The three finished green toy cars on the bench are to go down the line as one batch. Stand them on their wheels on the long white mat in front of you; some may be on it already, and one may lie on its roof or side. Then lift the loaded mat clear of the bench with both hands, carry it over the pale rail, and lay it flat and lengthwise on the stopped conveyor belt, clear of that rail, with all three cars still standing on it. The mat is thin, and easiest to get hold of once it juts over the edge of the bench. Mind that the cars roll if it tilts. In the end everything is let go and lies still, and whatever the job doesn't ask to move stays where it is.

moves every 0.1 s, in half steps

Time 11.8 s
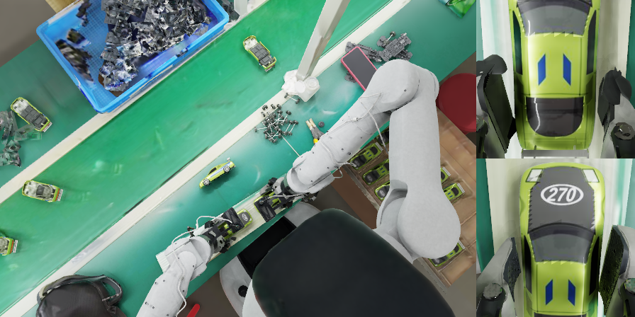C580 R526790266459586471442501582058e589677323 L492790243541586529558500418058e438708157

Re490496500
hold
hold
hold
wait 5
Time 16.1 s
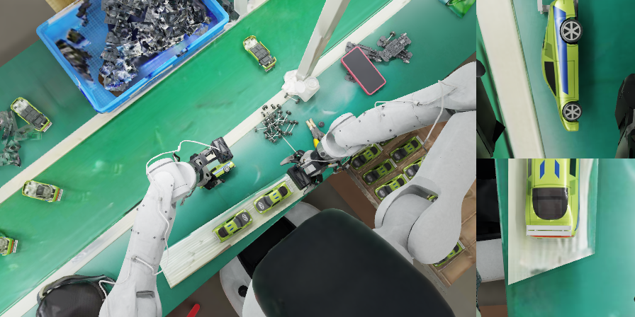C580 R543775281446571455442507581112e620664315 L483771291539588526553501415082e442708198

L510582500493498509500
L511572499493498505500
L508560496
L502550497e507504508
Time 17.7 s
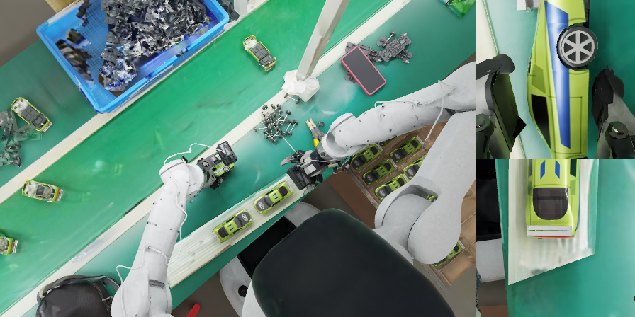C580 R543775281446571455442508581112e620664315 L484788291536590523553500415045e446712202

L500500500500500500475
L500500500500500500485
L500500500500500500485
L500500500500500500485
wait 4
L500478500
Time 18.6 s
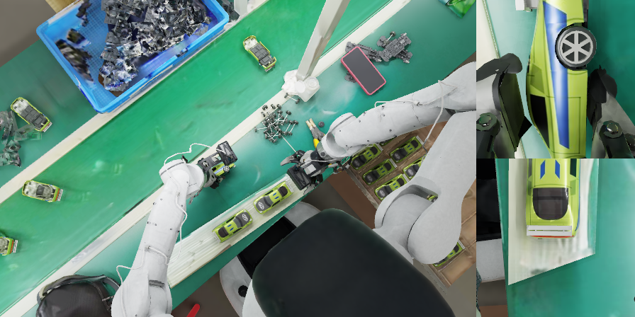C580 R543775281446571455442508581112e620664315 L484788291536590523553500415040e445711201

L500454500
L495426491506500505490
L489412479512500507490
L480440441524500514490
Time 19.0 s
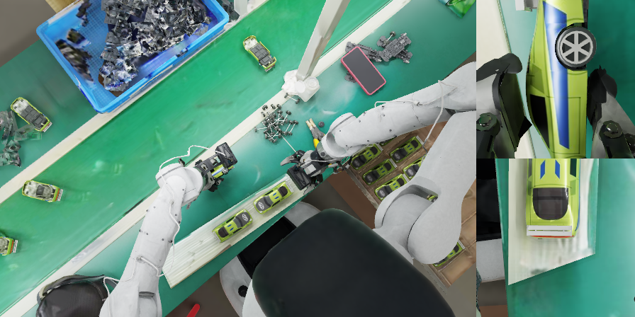C580 R543775281446571455442508581112e620664315 L482775288531590529554508416040e440708194

L471472411534500522490
L471496381535500523490
L474498378537500524490
L476500375537500524490
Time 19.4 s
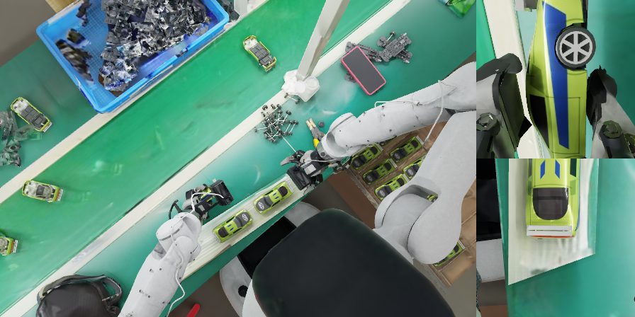C580 R543775281446571455442508581112e620664315 L473772268514583554550542424040e434703164

L478502373535500523490
L476504372535498523490
L473506372535498523490e530422374
L478508379530498521490
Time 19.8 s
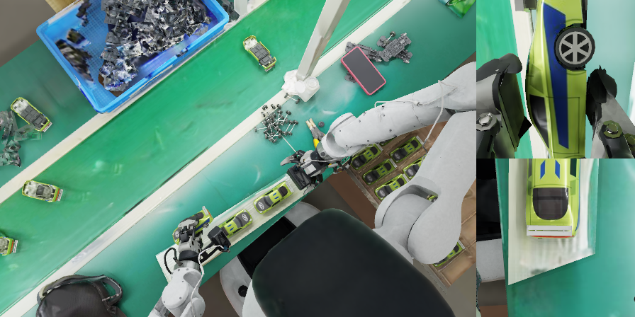C580 R543775281446571455442508581112e620664315 L467770249501566575541568439040e437691138

L478510386526498518490
L485516412520498513490
L486526430513498510490
L494534462506498505490
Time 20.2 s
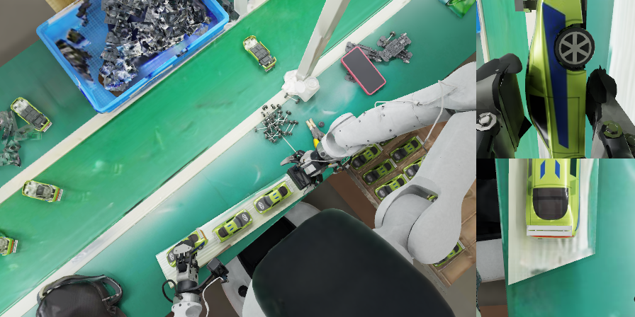C580 R543775281446571455442508581112e620664315 L463773231492551585533582453040e440683130

L497542478
L502542494
L502542497
L501540498
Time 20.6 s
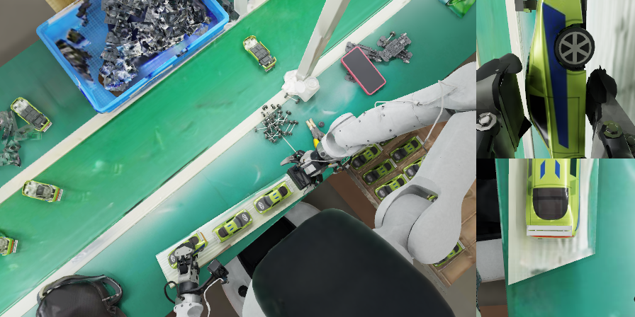C580 R543775281446571455442508581112e620664315 L463780230492551585533582454040e441688131

L501540498
L501524498
L502510497
hold
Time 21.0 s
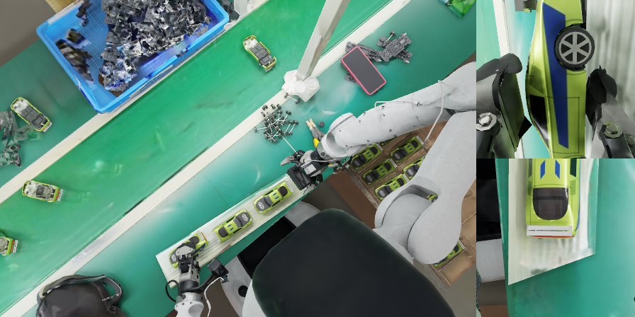C580 R543775281446571455442508581112e620664315 L462785230492552585533582453040e441692132

hold
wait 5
L500500500500500500515
L500500500500500500515
L500500500500500500512
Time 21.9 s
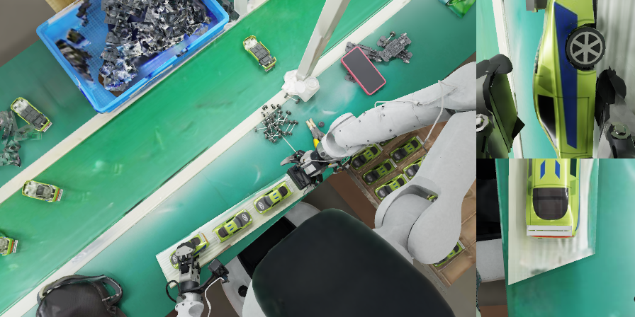C580 R543775281446571455442508581112e620664315 L463785229492552585533582453053e441692132

hold
hold
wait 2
L505498494
L511496486
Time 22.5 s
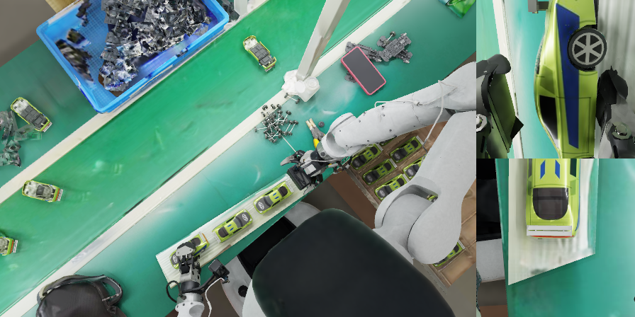C580 R543775281446571455442508581112e620664315 L463785229492551585533582454054e441692132

L513496480
L513498477
L514494476
L517490472
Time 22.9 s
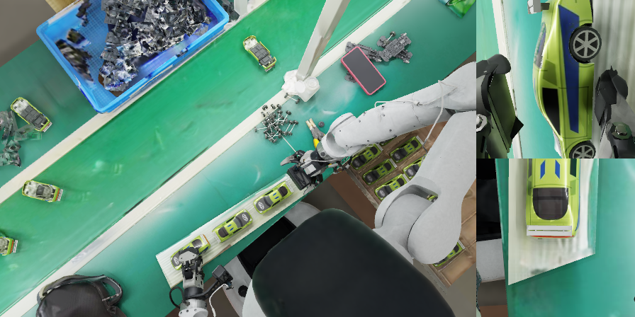C580 R543775281446571455442508581112e620664315 L466783225492551585533582454054e442689130

L518480471
L518472474
L514450476
L511430476497500498500
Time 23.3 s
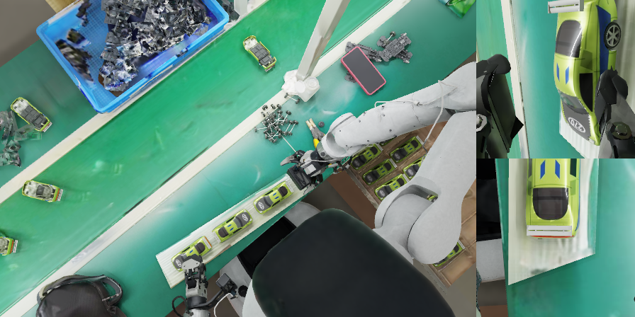C580 R543775281446571455442508581112e620664315 L469775220492552585533582453054e442682128

L492452481487502484500
L477482487478506473500
L456492498476506469500
L452494500473506466500
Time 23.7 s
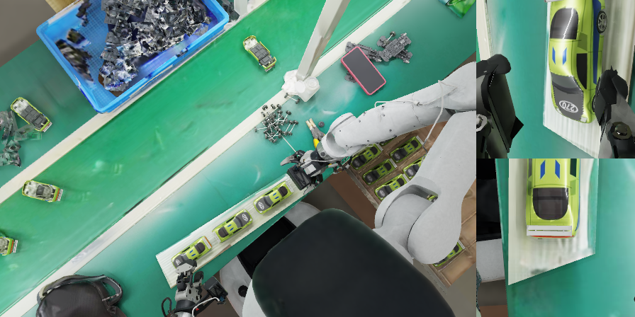C580 R543775281446571455442508581112e620664315 L468773216506564577546566441054e442668126

L448496502473508466500
L445498502473508466500
L442500503473506466500
L443500504473506466500
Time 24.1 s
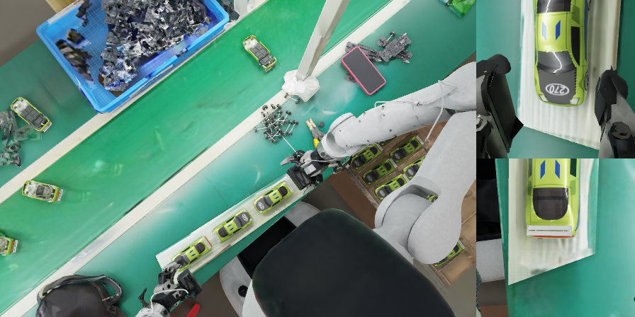C580 R543775281446571455442508581112e620664315 L459774214533575558558533425054e442667126

L445502505473506466500
L445504505473504466500
L451502504477502471500
L457502507481502475500
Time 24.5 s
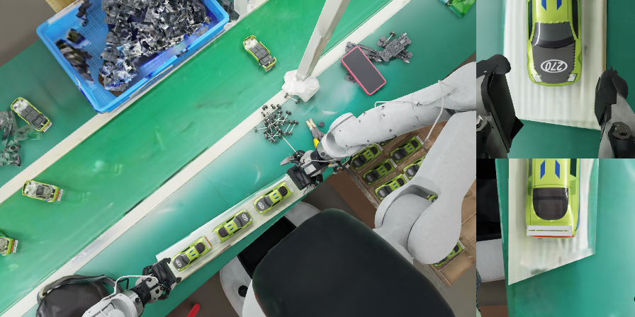C580 R543775281446571455442508581112e620664315 L451775214554574541559503419054e439677131

L468500505486502482500
L472502506491502488500
L483500505497500495500
L491498505
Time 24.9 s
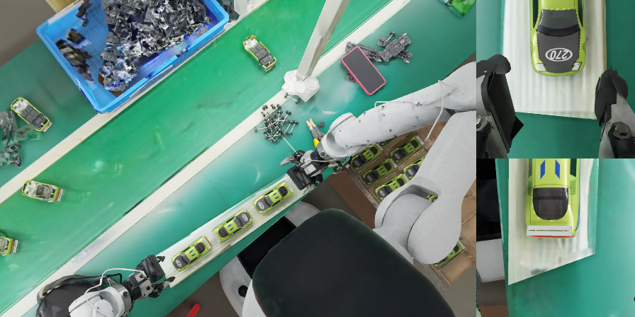C580 R543775281446571455442508581112e620664315 L448775214560571536558493418054e437682134

L496498502
L496498502
L496498502
L496498502
L496498502
hold
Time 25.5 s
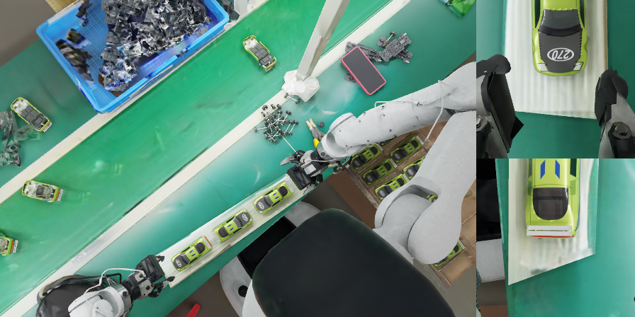C580 R543775281446571455442508581112e620664315 L447775214560571537558494419054e437682134

hold
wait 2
R485508490497500500500 L500508513495500493540
R469518481492500501500 L502516527493500487540
R458534472486500499500 L503528541492500484540
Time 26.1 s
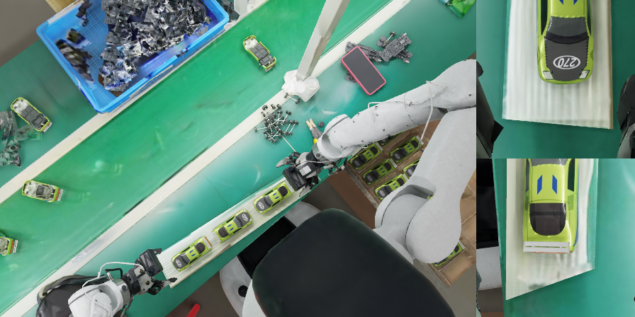C580 R539776280446570454442509581112e618666316 L448776217563569535558489419085e435684139

R455542470484500500500 L499536543490500484527
R472530478490500500500 L499526527493502489515
R490536487 L496532512497502498506
R495542496 L498540503
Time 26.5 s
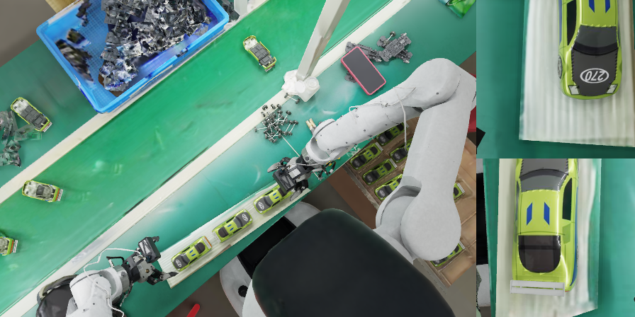C580 R533783276445566449443515581112e607673321 L447782223568566533557481420111e430687151

R498536496 L506536499497500498500
R502528494 L508530493e493502528
R502524494e462508506 L508528493e493496525
R504518495e462502506 L505520491
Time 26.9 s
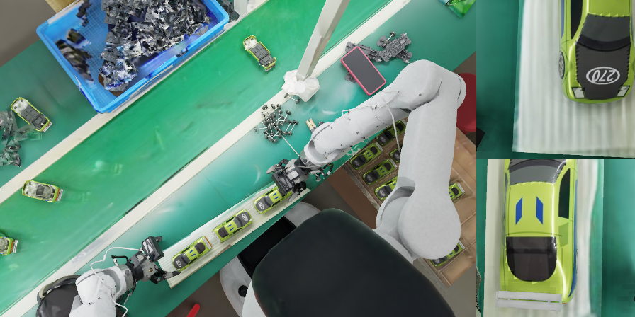C580 R533789275445566449443515581112e601676322 L448789223569565532557480420112e429688156

R510512490 L506510492
R511508489 L509506489
R511506486 L513506487
R507504491e478496503 L510506487e497490508
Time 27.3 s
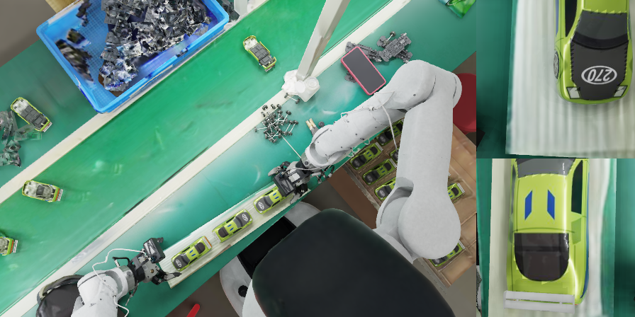C580 R534790274445566449443515581112e599677322 L449790222568566532557480420112e429688156

R508504493e475496503 L509506489e494488511
R509504492 L510508487
R510506490 L511508486
R511506489 L514510483
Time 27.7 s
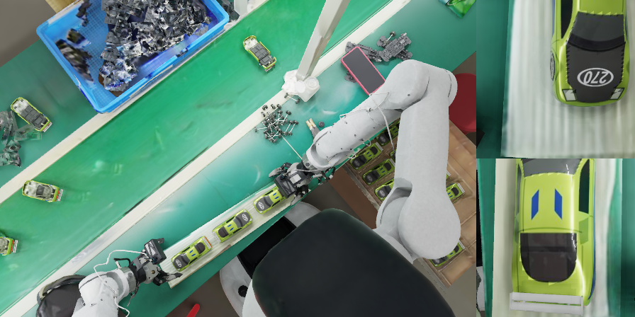C580 R535791273445566449443514581113e596676323 L450790221568565533557481420112e429686157

R510506490 L512508484
R511506493e486500502 L510508485
R511506493e486500502 L508508486
R511506496 L507508488
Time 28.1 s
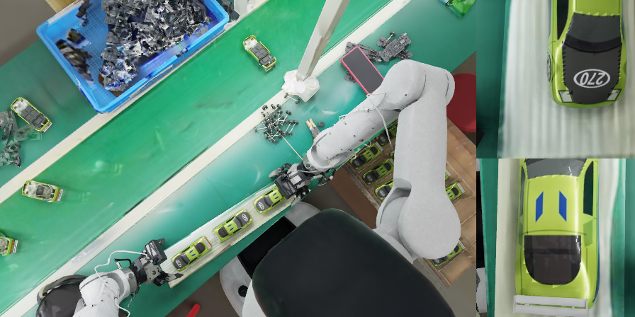C580 R535791272444565449443514581114e595676323 L450790221568565533557481420112e429686156

R511506496 L507508488
R511506496 L507508488
R510506497 L507508488
R510506497 L507508488
R513506493 L512510481
R516508490 L516510477
R517508488498498496500 L518510474
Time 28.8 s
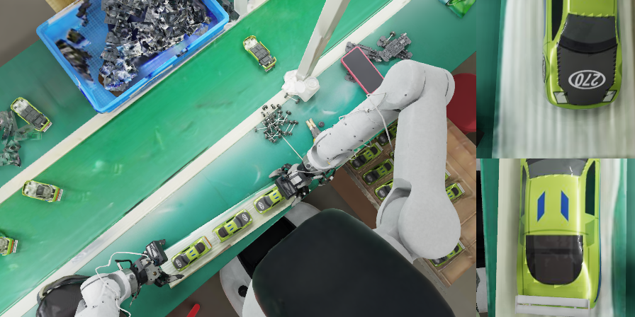C580 R535791272444566449443514581114e595676323 L451790220568565534557481420112e429686155

R518508486 L519510472496500499500
R520508485e482500501 L519510472
R521508483498496496500e479498501 L521510470496498499500
R524508483498494496500 L522510469
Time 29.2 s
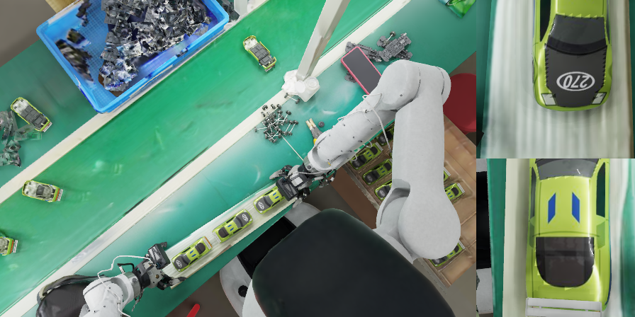C580 R535791271444565449442514581114e593676323 L452790218567565535558482421113e429685153

R522508484499496494500 L523510467e498488496
R522508484499498494500 L523510467e498488499
R524508483499496494500 L526510464494502498500
R524508483497496495500e483498499 L524510466
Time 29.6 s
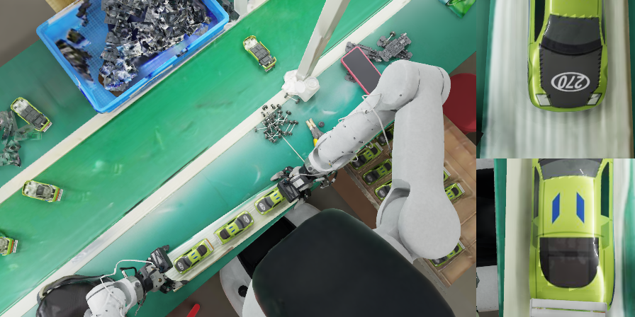C580 R537791269444565448441513580115e592676323 L455790216567565536560483422114e429683151

R524508483497496495500e482498501 L524510466495500496500
R525508484499496494500 L524510466495500496500
R525508484499496494500 L527510463494500498500
R526508483498496493500 L528512461494500498500
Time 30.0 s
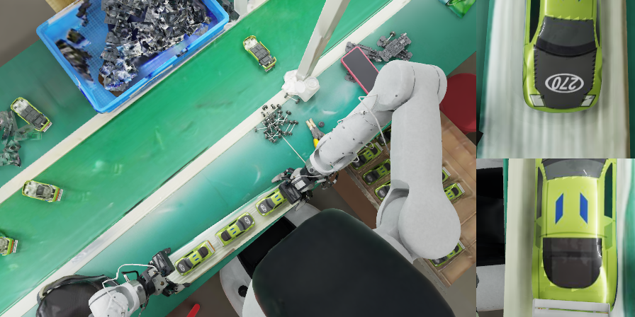C580 R538791268445565447440513579115e591675323 L456789214566565538561484422114e430682149

R525508484498496493500 L528512461492500497500
R525508481498496493500 L528512461492500497500
R526508480498496493500 L529512459492502497500
R526508480499496494500e484500500 L529514459492502497500e501494496
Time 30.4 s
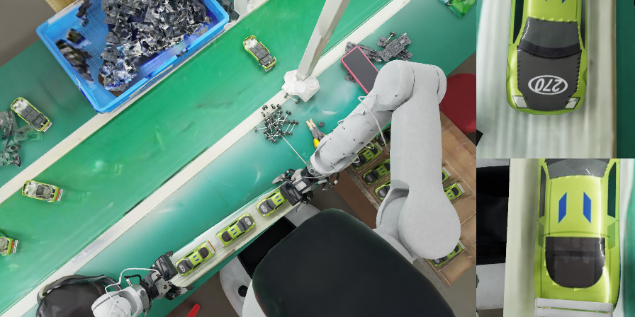C580 R538791267446565447439513578115e590675323 L458789212566565539562483423114e431682147

R528508481498496493500e483500499 L528514461492500497500
R529506479498496493500 L529512457492502497500
R528506481497496495500 L530512455492502497500
R526508480497496495500 L529512457492502497500
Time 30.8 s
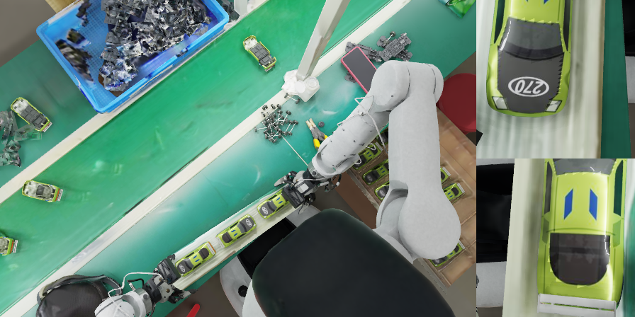C580 R540791265447565446438513577115e589675323 L461789209565565540563483424115e431680145

R524508483498498493500 L528514458492500497500
R525508481498496493500 L528514458492500497500
R527508478498496493500 L529514457491502498500
R526508480498496493500 L529514457491502498500
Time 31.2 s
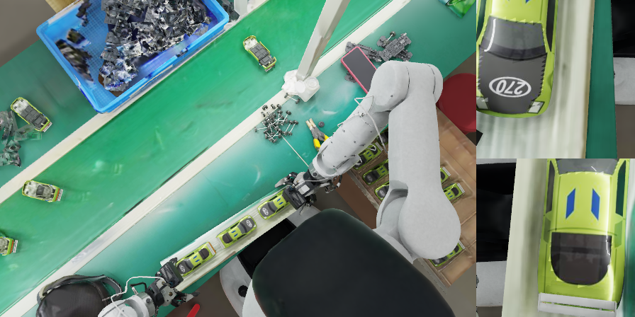C580 R541791264447565446437513577115e588675323 L462789207564565541564484425115e432680143

R526506480497496495500 L528512458492502497500
R525506481497496495500 L525512461492502497500
R525508481498498493500e484502500 L525512461492502497500
R524508483498498493500e483502499 L525512461492502497500
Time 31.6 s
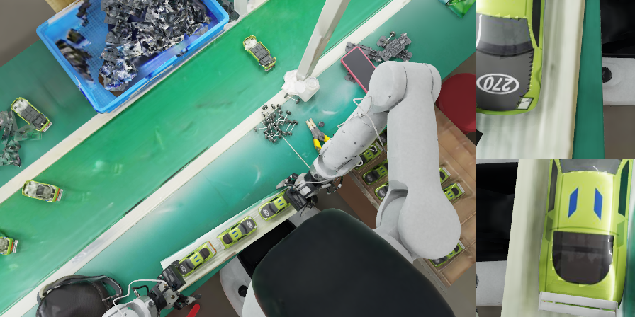C580 R542791263447565445436513576115e587675323 L464789205564565541564484425115e433679141

R525508481498496493500 L525512461492502497500
R524508486498496493500 L523512465492502497500
R523508487498498493500 L520512468492502497500
R523506487498498493500 L518514471492502497500
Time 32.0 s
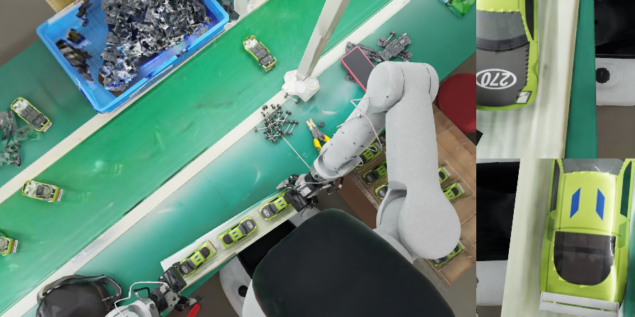C580 R542791263448565445436513576116e586675323 L465789204564565541565483426114e433679141

R523506487498498493500 L518514471492502497500
R523508487498498493500 L518512471492502497500
R521508489498498493500 L518512471491502498500
R519508489497498495500 L518512471491502498500
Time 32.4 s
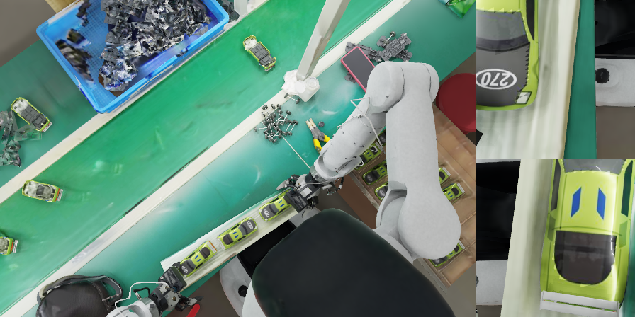C580 R542791262448565445436513576115e586675323 L465789204564565542565483426115e433679140

R519508489497498495500 L518512471492504497500
R520508490498498493500 L517512472492504497500
R519508489498498493500 L517512472492504497500
R519508489498498493500 L517512472492504497500
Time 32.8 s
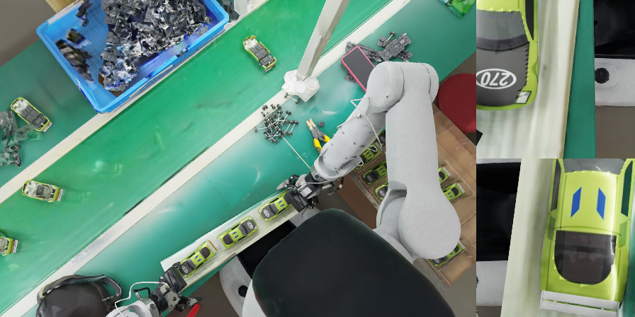C580 R542791262448565444436513575115e586675323 L465789204564565542565483426115e433679140

R520508490499498494500 L517512472492504497500
R520508490499498494500 L517512472492504497500
R519508489498498493500 L517512472492502497500
R519508489498500493500 L517512472493502499500
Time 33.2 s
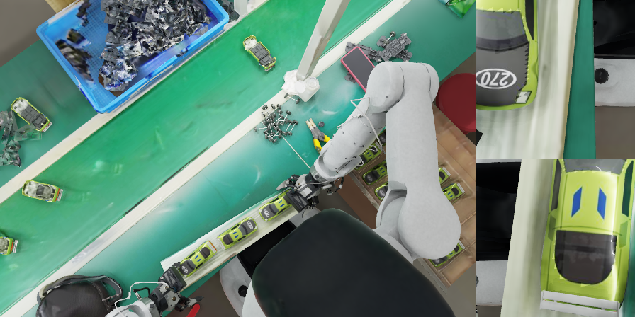C580 R542791262448565444436513575115e586675323 L465789204564564541565483426115e433679141

R519508489498500493500 L517512472493502499500
R520508490498498493500 L517512472492504497500
R520508490498498493500 L517512472492504497500
R520508490498498493500 L517512472492504497500
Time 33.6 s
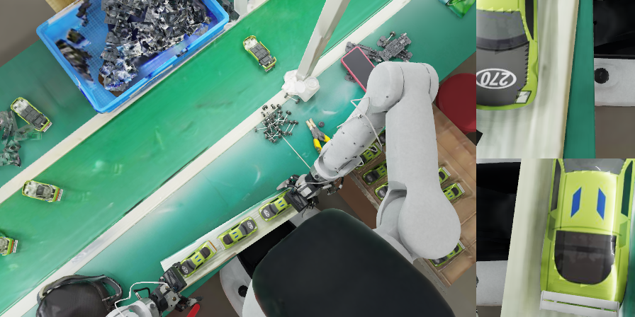C580 R542791262448565444436513576115e586675323 L465789204564564541565483426115e433679141

R519508489498498493500 L517512472492504497500
R519508489498498493500 L517512472492504497500
R520508490498498493500 L517512472494502498500
R520508490498498493500 L517512472493502499500
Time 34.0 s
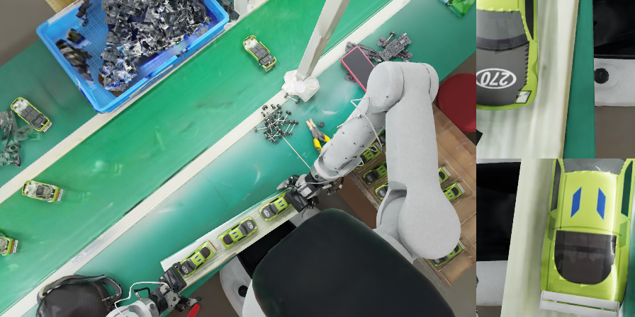C580 R542791262448565444436513576115e586675323 L465789204564564542565483426115e433679141

R520508490498498493500 L517512472491504498500
R520508490498498493500 L517512472492504497500
R519508489498498493500 L517512472492504497500
R519508489498498493500 L517512472492502497500
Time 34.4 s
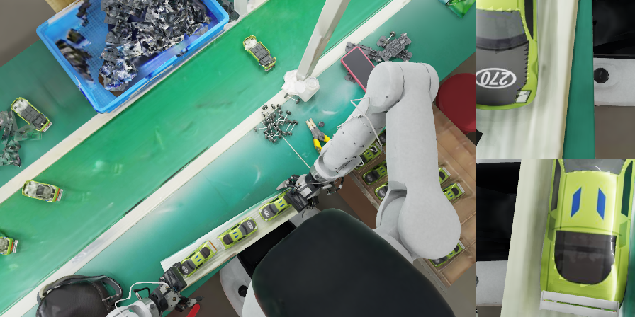C580 R542791262448565444436513575115e586675323 L465789204564565541565483426115e433679141

R520508490498498493500 L517512472492502497500
R520508490498498493500 L510508485492502497500
R520508490498498493500 L502502494494504498500
R519508489498498493500 L493492502493504499500
R520508490498498493500 L486484512
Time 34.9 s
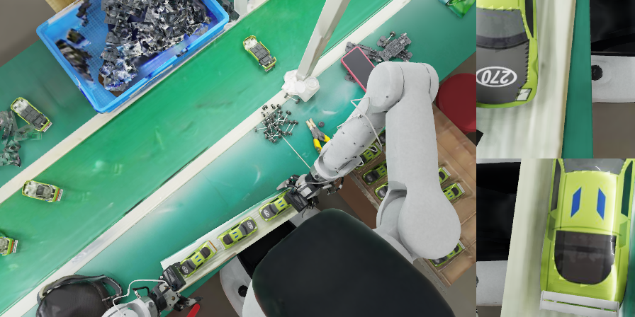C580 R542791262448565444436513575115e586675323 L464789204566565538564479426114e433679141

R520508490498498493500 L484484523498500509500
R520508490498498493500 L487488530501502518500
R520508490499498494500 L493490535499502527500
R520508490499498494500 L495492539498502529500
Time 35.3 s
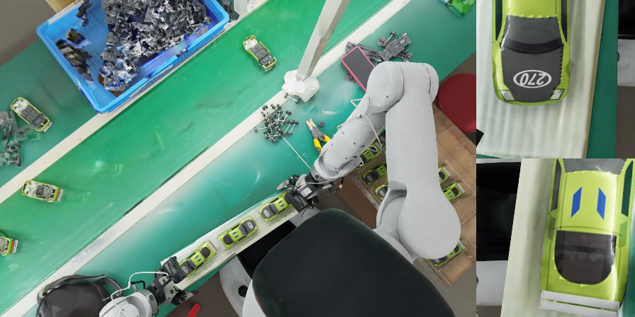C580 R543791262448565444436513575115e586675323 L461787209555576536566487426113e433677139

R519508489498498493500 L502492530501502518500
R517508491498500493500 L508502522502502514500
R517508491498500493500 L509510515499500514500
R519508492498498493500 L514508514497502513500
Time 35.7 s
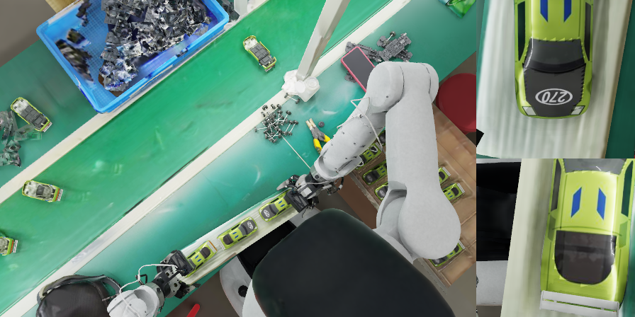C580 R543791262448565444436513575115e586675323 L461788213545582535567495426113e433676140

R519508492499498494500 L514508511499502512500
R517508491499498494500 L511504509
R517508491498498493500 L511504506499502504500
R519508492498500493500 L509508505498500506500
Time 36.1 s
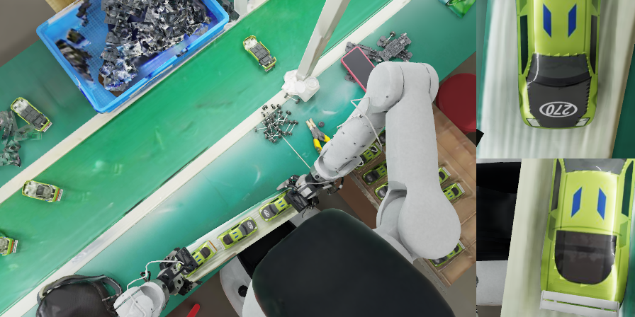C580 R543791262448565444436513575115e586675323 L462789215540585534566498425113e433677141

R519508492498500493500 L512508507501500506500
R517508491499498494500 L512508504499502507500
R517508491499498494500 L510506500
R519508492499498494500 L510502500
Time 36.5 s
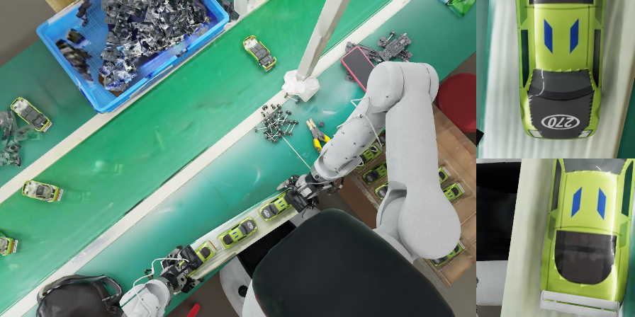C580 R543791262448565444436513575116e586675323 L463790216537587534566501425113e432677142

R519508492498498493500 L506502499
R517508491498500493500 L504502498
R517508491498500493500 L504502498
R519508492499498494500 L504502498
R519508492499498494500 L504502498
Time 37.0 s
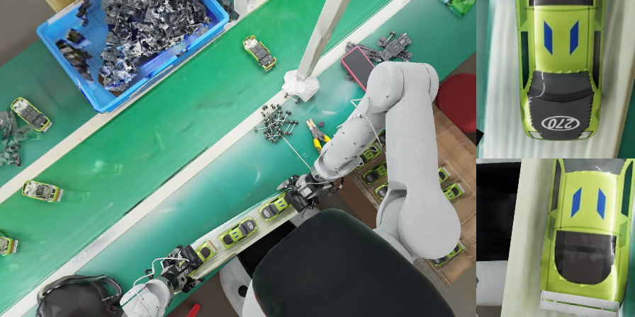C580 R543791262448565444436513575116e586675323 L463790216537587534566501425113e432677142

R519508492499498494500 L504502498
R519508492498498493500
R519508492498500493500
R517508491499500494500
R517508491499498494500 L501500498500500500460
R519508492498498493500 L501500498500500500460
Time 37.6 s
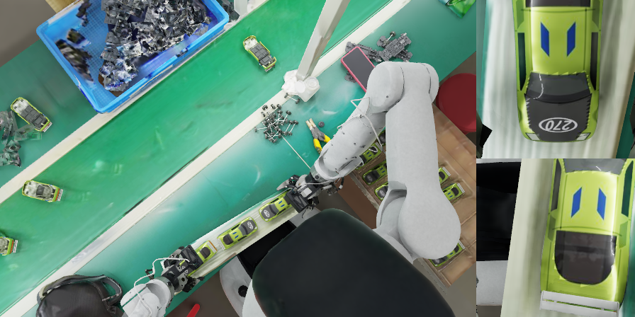C580 R543791262448565444436513575116e586675323 L464791216537587533566501425092e432677142

R519508492498498493500 L500500500500500500460
R519508492499498494500 L500500500500500500460
R519508492499498494500 L500500500500500500472
R519508492499498494500 L499500502500500500485
